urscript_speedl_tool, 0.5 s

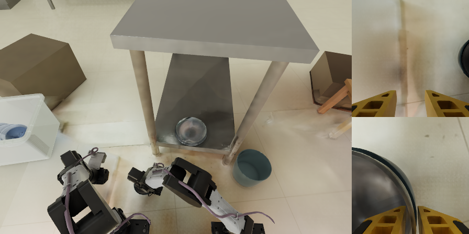R -108 947 285, 1 97 24, 95 7 -31, 10. L -340 808 292, 3 93 36, 100 -1 -6, 26. Camera 1036, 0 79 62, 100 0 0

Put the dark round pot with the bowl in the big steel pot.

speedl(in_tool([0.041, 0.101, -0.061, -0.06, -0.05, 0.01]), a=5) # right
rq_move(255) # right
speedl(in_tool([0.000, 0.000, 0.000, 0.00, 0.00, 0.00]), a=5) # left
rq_move(182) # left
